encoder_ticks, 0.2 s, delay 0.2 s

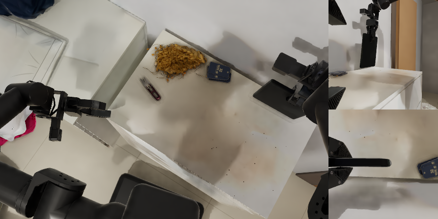R joints 38 -157 -24 -82 -68 25 57, 559 -266 231, 10 0 -100, 98 -15 10, 15. L joints -14 84 -45 -88 -66 -50 66, 312 275 121, 28 -96 0, -1 0 -100, 103. Camera 150 10 1200, 21 9 -97, 38 -93 0
2479,264,1777,1113,1270,2331,2694,15,1889,3004,1542,1042,1298,1475,2793,103

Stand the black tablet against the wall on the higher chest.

2492,248,1778,1146,1272,2336,2714,0,1889,3004,1542,1042,1298,1475,2793,103
